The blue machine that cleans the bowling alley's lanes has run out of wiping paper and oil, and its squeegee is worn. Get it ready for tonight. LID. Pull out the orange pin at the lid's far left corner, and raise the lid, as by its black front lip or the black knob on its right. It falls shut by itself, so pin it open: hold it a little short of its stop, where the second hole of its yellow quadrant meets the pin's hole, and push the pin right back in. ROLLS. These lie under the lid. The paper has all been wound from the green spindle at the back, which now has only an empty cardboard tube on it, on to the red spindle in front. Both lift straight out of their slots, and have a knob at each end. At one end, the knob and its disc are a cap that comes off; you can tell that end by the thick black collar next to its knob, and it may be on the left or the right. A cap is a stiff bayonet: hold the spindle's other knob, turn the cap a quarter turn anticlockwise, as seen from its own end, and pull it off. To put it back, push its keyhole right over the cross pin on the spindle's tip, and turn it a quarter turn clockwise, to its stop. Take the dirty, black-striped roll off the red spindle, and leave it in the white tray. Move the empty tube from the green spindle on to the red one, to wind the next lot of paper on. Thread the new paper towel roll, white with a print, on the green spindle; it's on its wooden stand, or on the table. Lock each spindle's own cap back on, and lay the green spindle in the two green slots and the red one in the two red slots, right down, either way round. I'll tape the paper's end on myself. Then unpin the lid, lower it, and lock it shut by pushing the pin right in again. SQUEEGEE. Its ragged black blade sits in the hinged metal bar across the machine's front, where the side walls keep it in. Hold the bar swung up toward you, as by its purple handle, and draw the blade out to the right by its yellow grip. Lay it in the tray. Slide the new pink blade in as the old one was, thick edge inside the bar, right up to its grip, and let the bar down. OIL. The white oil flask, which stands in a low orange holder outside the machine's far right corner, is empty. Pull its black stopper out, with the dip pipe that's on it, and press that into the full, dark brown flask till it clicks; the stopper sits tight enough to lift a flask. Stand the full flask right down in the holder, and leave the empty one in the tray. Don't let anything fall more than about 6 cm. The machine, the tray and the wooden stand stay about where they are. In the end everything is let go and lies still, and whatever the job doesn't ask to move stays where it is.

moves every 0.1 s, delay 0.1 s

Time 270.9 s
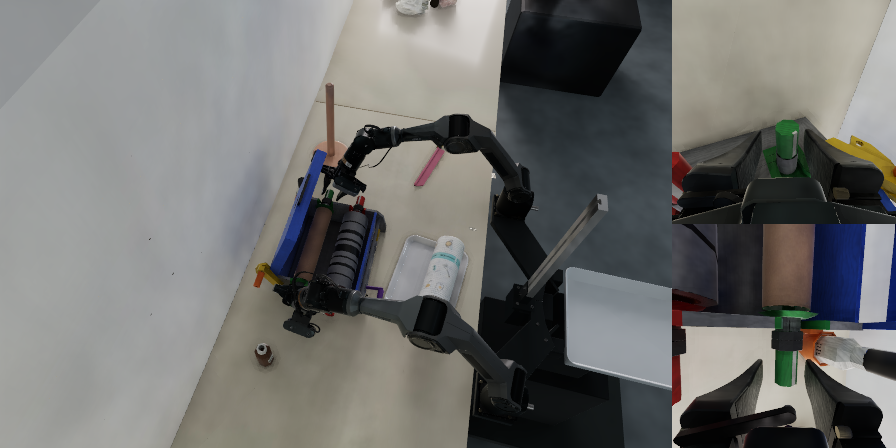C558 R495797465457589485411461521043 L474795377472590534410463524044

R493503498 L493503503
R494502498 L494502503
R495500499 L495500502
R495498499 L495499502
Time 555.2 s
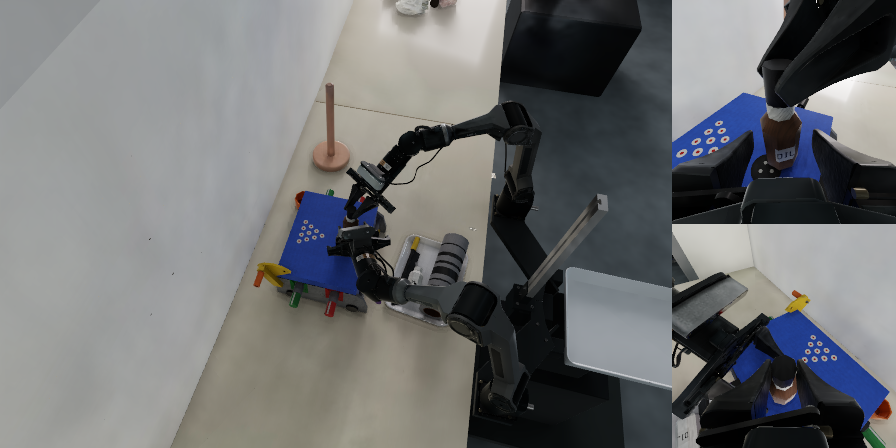C558 R509752419436558449437498577025 L511766417480534592598501521062

R500487501 L507482467
R500484501 L509483467
R497477508500502501490 L509482465
R494469514500504501490 L510481463500501500500
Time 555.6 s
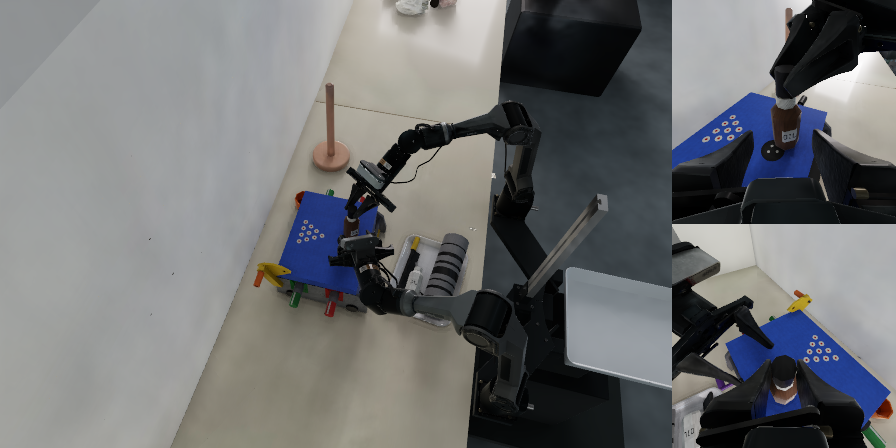C558 R509750419438559449436499577025 L513760405480534592598501521062

R487473527500508502490 L508486473
R482480536500511503490 L506492486
R482488534500510503490 L504497495
R479495535500511503490 L503499497
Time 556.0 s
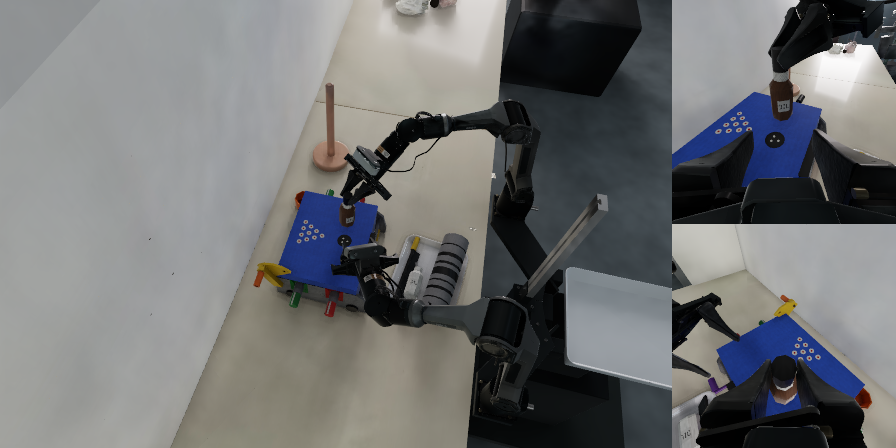C558 R505745427434559453442499581025 L514757399480534592598502521062

R475498535500512503490 L502498498
R477498531500511503490 L502497498
R479495536500511503490 L501498498
R482492540500511503490 L501499499
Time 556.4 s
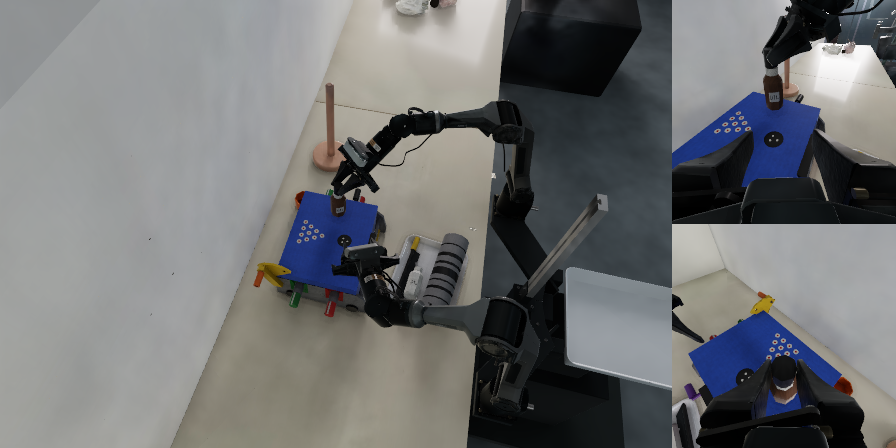C558 R499747436431560460450500587025 L515757399480534592598501520062

R486490535500509503490
R488487538500509503490
R490486540500509503490
R492486536500508503490
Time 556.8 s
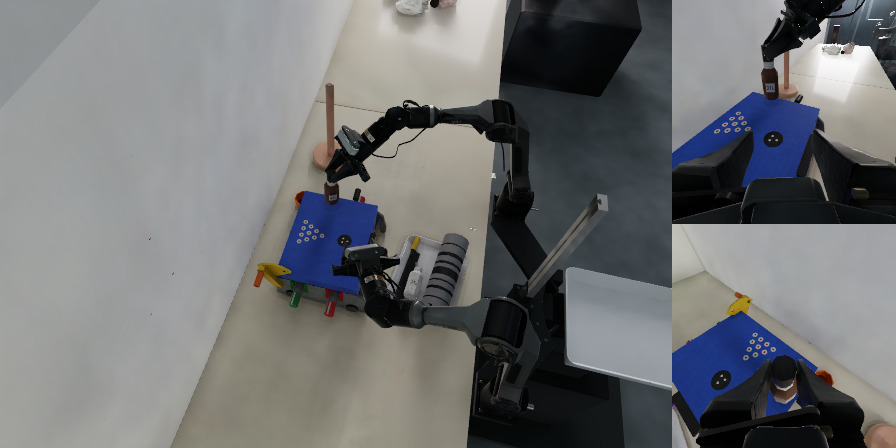C558 R495747448427560467458499591025 L515756399481534592598501520062

R491489538500509503490
R489492539501510502490
R489493534501508502490
R484501531501508503490
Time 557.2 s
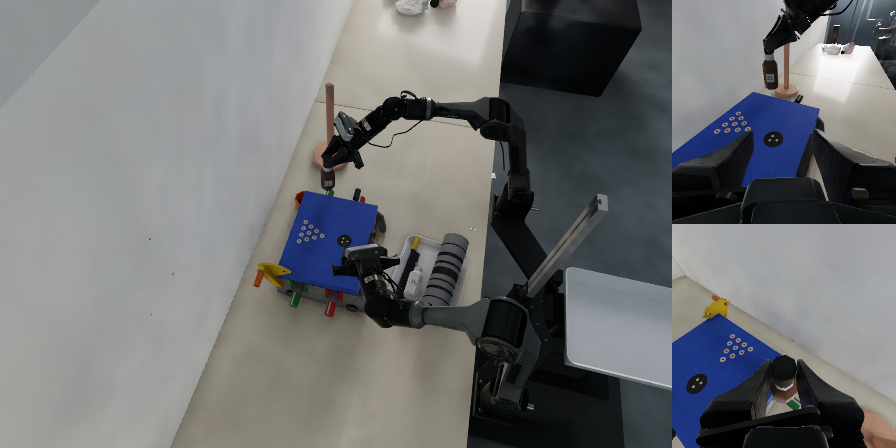C558 R492746460424560474467499594025 L515756399481534592598501520062

R478508528500508503490
R479508523500507504490
R476512517500507504490
R473515512501506505490
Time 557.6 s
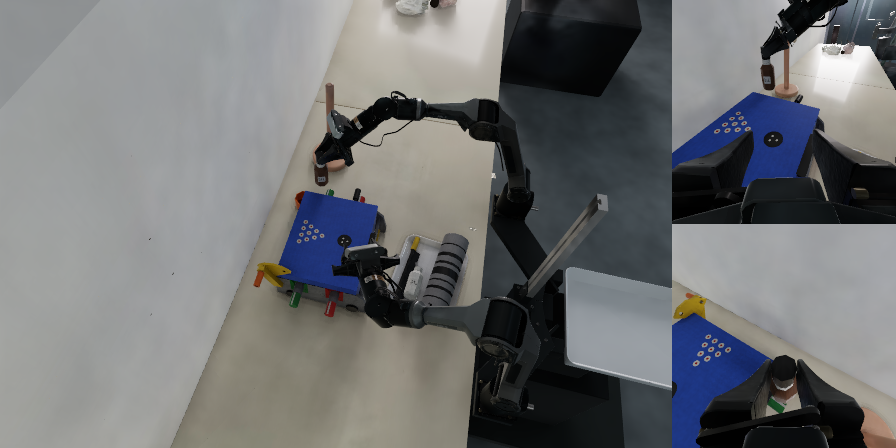C558 R487753467424561479473500596025 L515756399481534592598501520062

R476510508500505505490
R478512504500504505490
R480510501500504505490
R481507500500504505490
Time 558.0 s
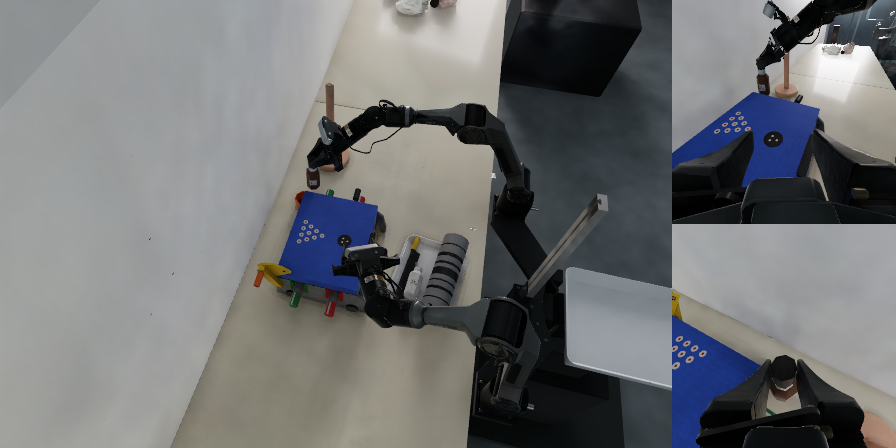C558 R480763471423561483478500598025 L515756399481534592598501520062

R483504499501503505490
R486501500501503505490
R488498500501502505490
R489495501500502505490
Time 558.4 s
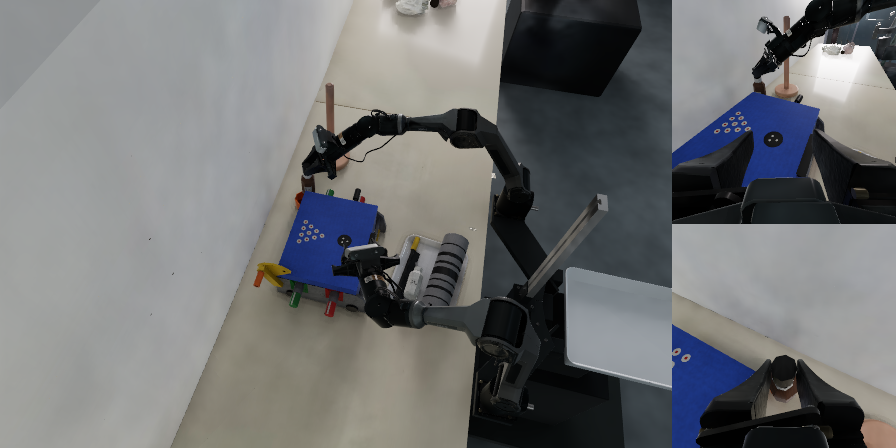C558 R477769470423561484479499598025 L515756399481534592598501520062

R490494500500502505490
R491493500501502505490
R491493500501502505490
R491493500501502505490
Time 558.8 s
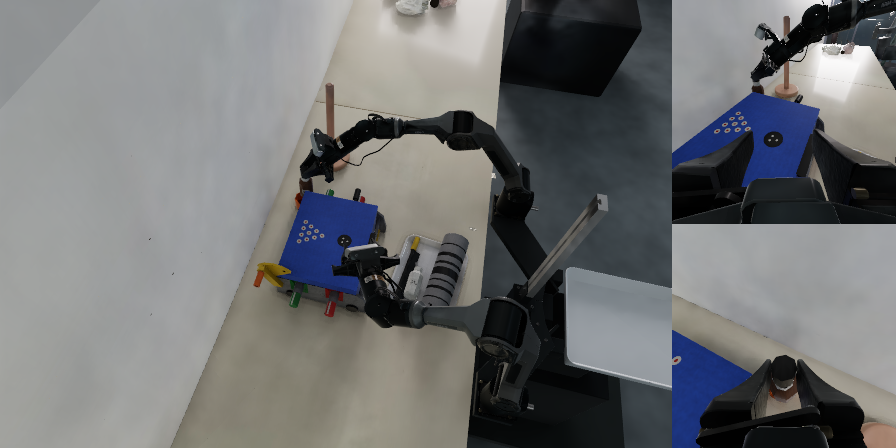C558 R475772470423561485480500598025 L515756399481534592598501520062

R492491500501502505490
R494488500501501505490
R495486500501501505490
R495485501501501505490
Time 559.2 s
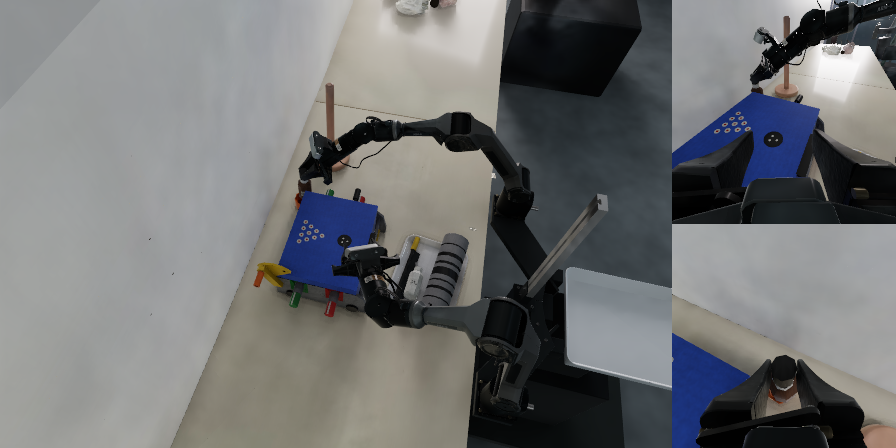C558 R474773470422561485481500598025 L515756399481534592598501520062

R495485501500501505490
R495485501500501505490
R496487500500501504490
R498491500501501503490
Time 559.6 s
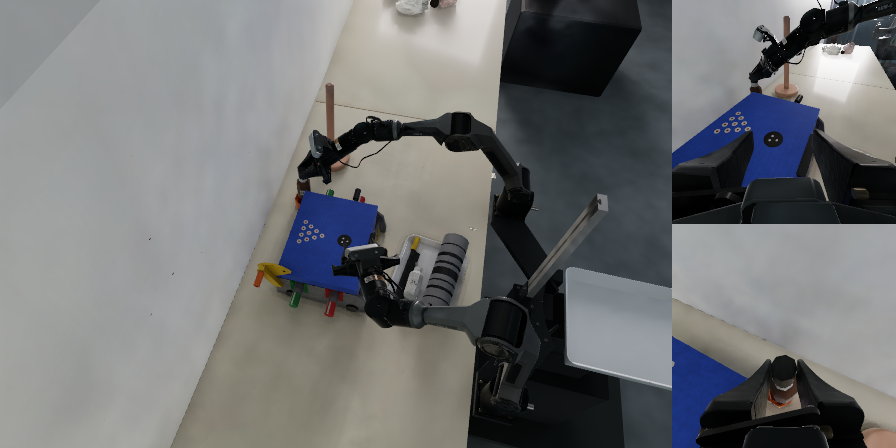C558 R473772470421559485481499598025 L515756399481534592598501520062

R499493500
R500495500
R501497500
hold
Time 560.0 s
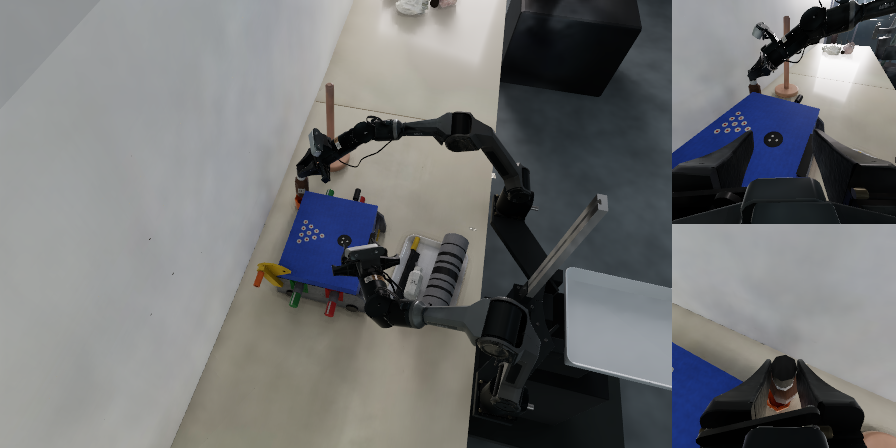C558 R472770470419558486482498598025 L515756399481534592598501520062

hold
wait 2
R501502500
R501502500
hold
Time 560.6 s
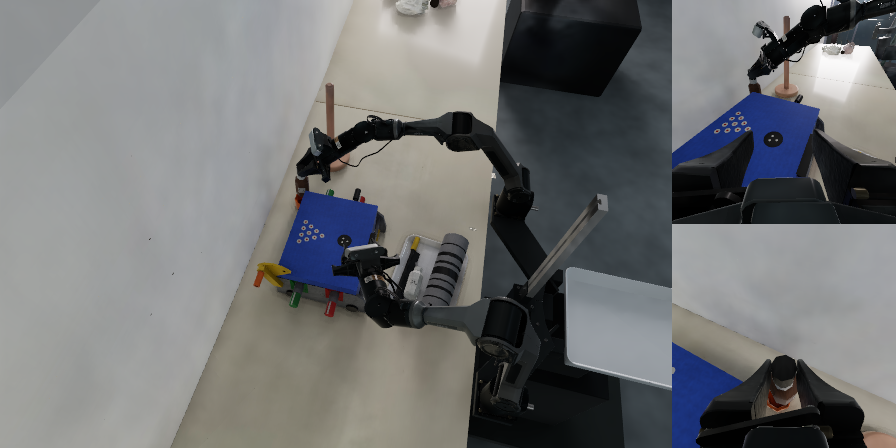C558 R473770470419558487482498598025 L515756399481534592598501520062

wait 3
R499502498
R499505496499500499490
R499507496
R499508495498501498490
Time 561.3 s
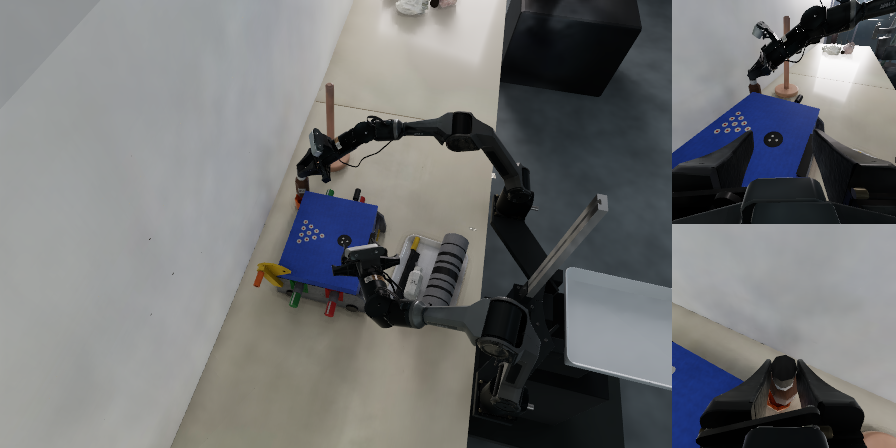C558 R473770470419558486482498598025 L515756399481534592598501520062

R499510497
R499513499
R499514500
R499517501
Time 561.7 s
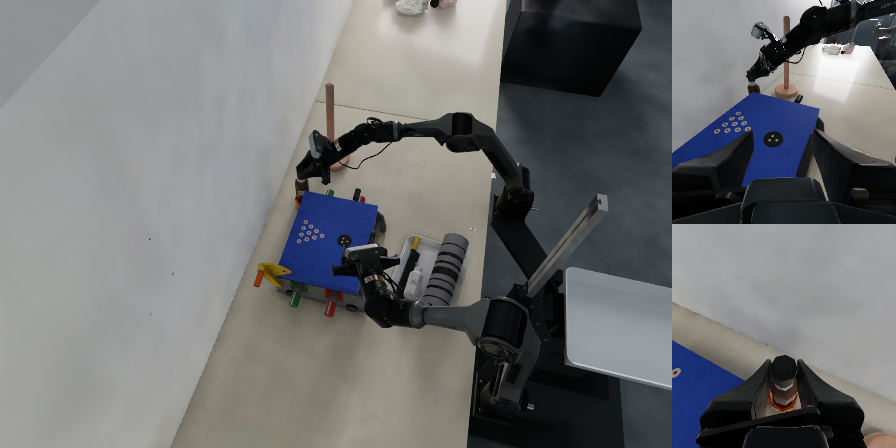C558 R472770468420558486482499598025 L515756399481534592598501520062

R499518500
R499518501
R499520500
R499522500
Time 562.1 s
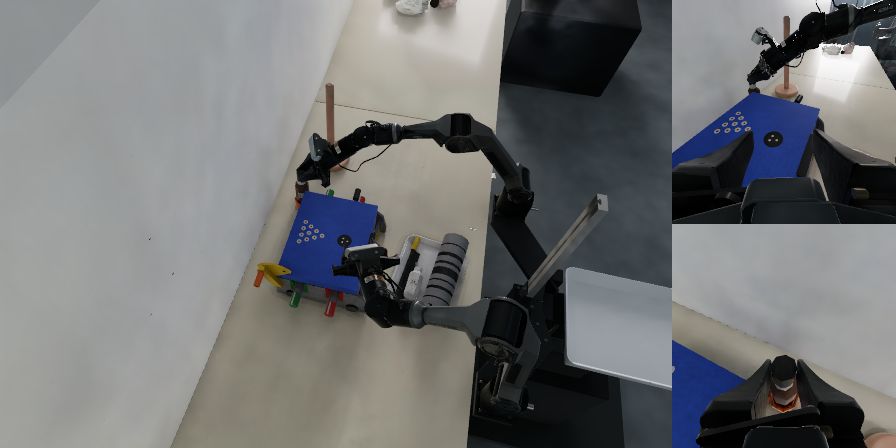C558 R472773468420558486482499598025 L515756399481534592598501520062

R499519500
R500519501
R500517501
R500517500
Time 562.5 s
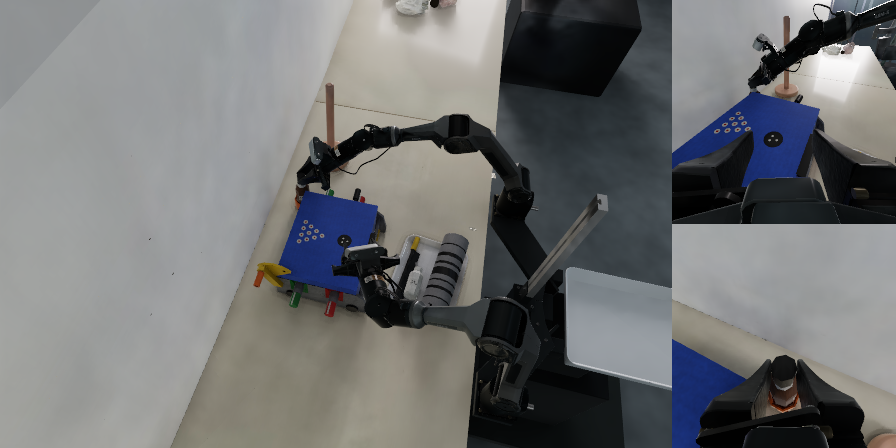C558 R472777468420558486482499598025 L515756399481534592598501520062

R500515500
R500515500
R500516500
R500515500
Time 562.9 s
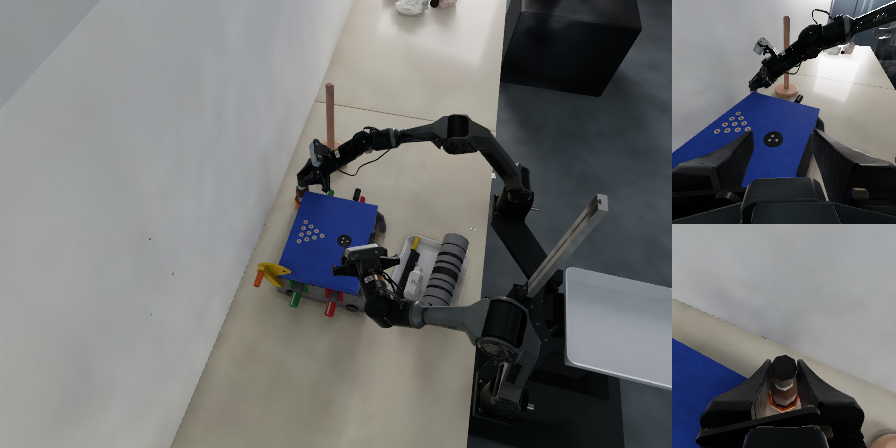C558 R472779468419558486482499598025 L515756399481534592598501520062

R500514500
R500513500
R500511500
R500511500
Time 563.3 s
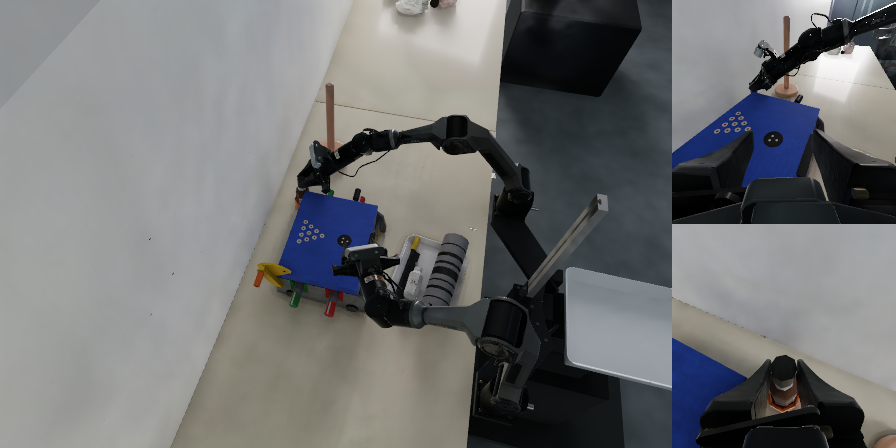C558 R472781468419557486483499598025 L515756399481534592598501520062

R500510499
R500510499
R500510500
R500509500
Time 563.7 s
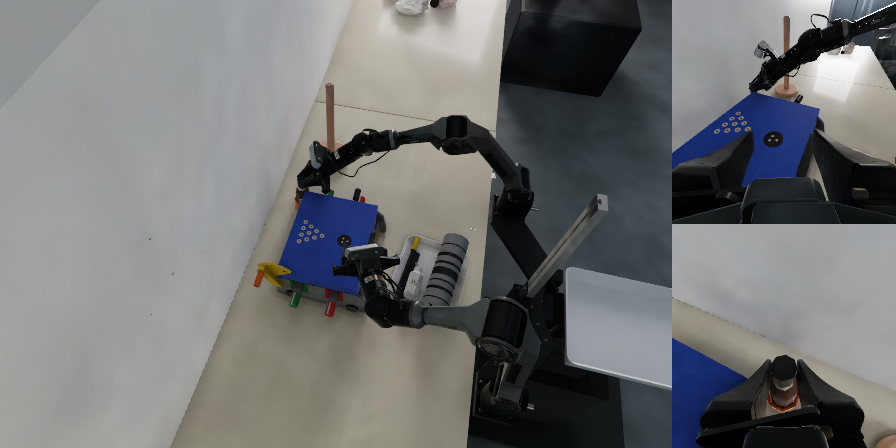C558 R472781468419558486483499598025 L515756399481534592598501520062

R500508500
R500504499
R500502499
R500502500
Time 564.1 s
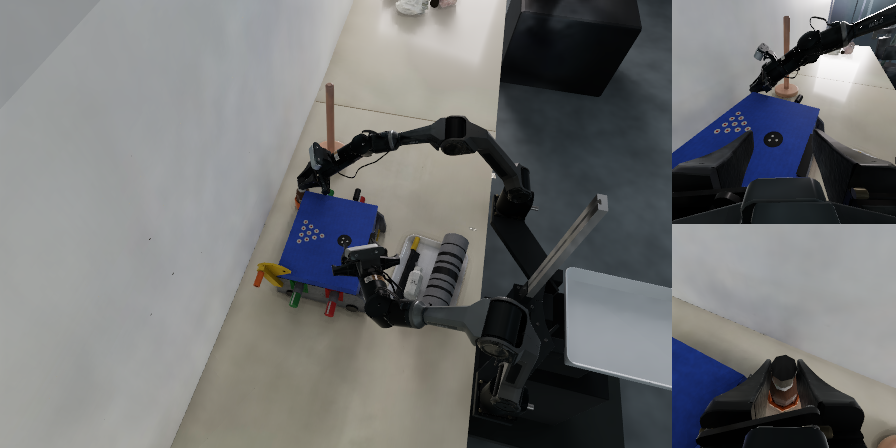C558 R472783468420558486483499598025 L515756399481534592598501520062

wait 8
R501499498
R501496498
R501496499
R501497499
R501496499501498500515
R501497499501498500515
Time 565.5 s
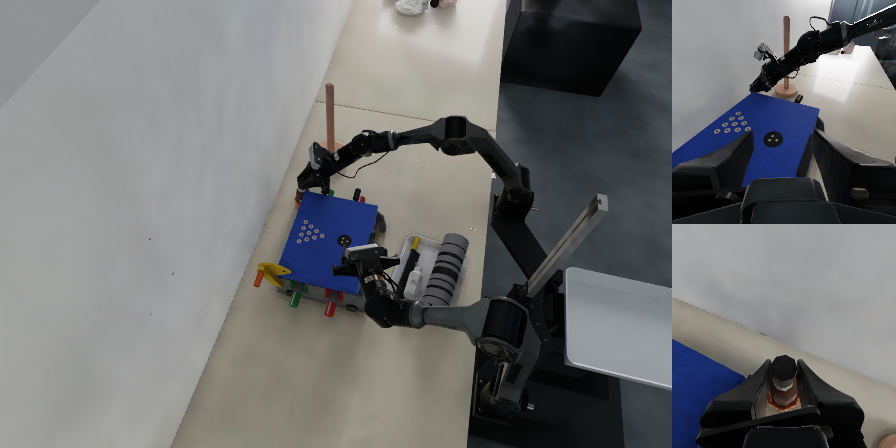C558 R472783469420558486483500599026 L515756399481534592598501520062

R501497499501498500513
R500496499
R500495499
R500496499
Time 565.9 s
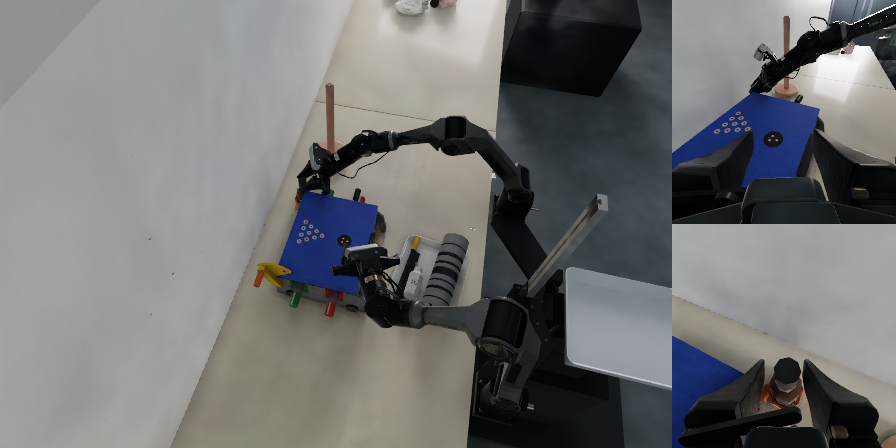C558 R472783468420559485482500598039 L515756399481534592598501520062

R511489503
R522480506
R533471508
R538465512
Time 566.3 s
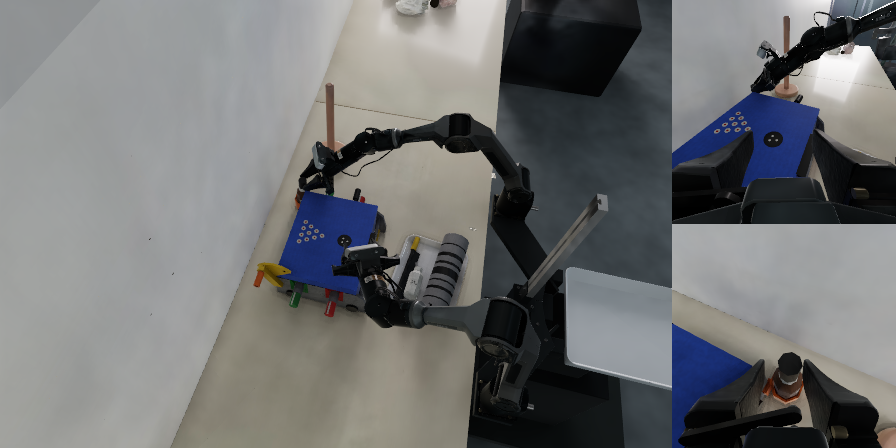C558 R476780468421559485480499598039 L515756399481534592598501520062

R538466512
R536470511
R524482507
R513492505
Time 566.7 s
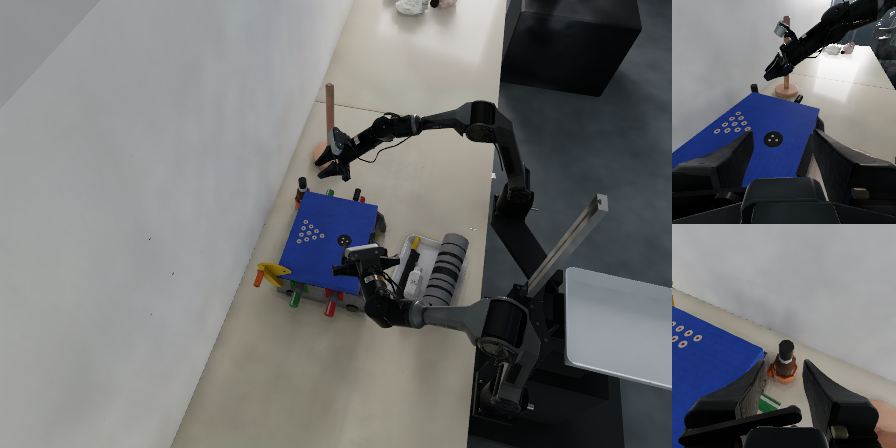C558 R488767471420558485481499598039 L515756399481534592598501520062

R505499503
R503501503
R503501503
R503501503
R503500503
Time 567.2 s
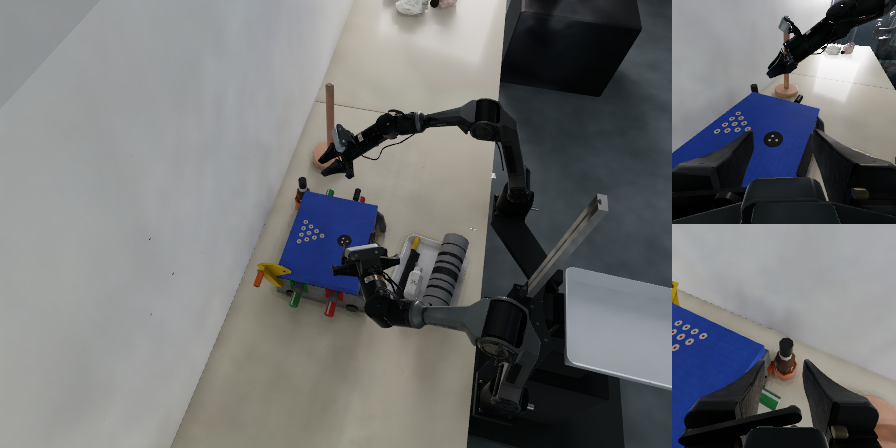C558 R489767471420558485481499598039 L515756399481534592598501520062

R501499502
hold
hold
hold
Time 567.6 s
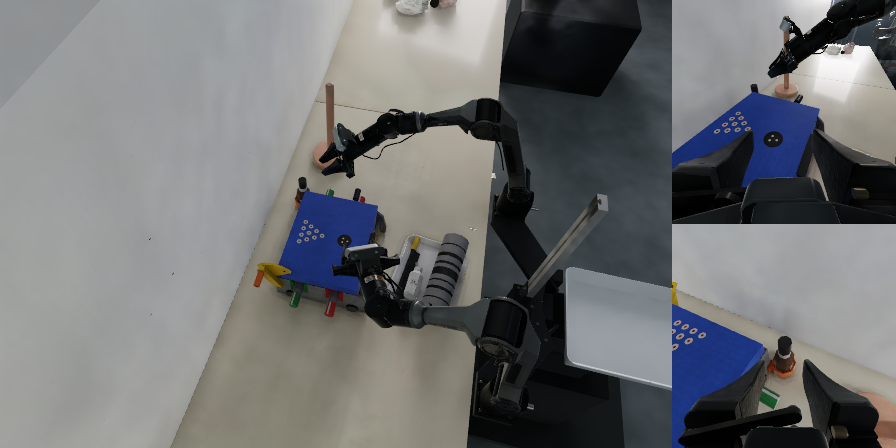C558 R490767471420558485481500598039 L515756399481534592598501520062

hold
hold
hold
hold
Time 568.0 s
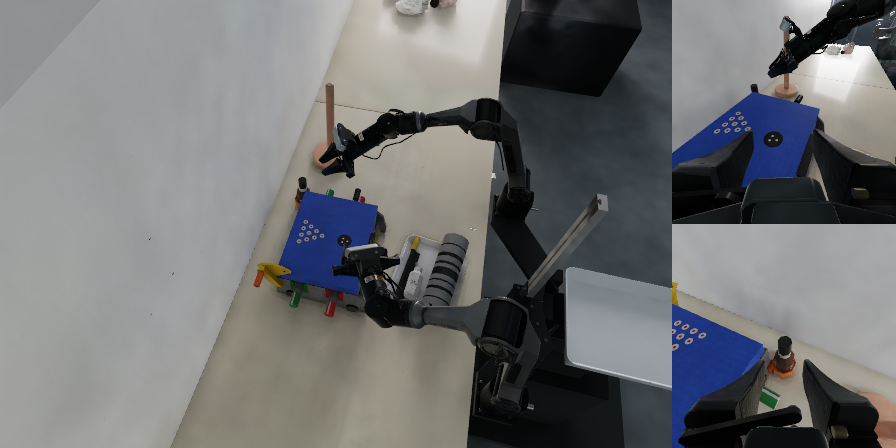C558 R490767471420558485481500598039 L515756399481534592598501520062

hold
hold
hold
hold
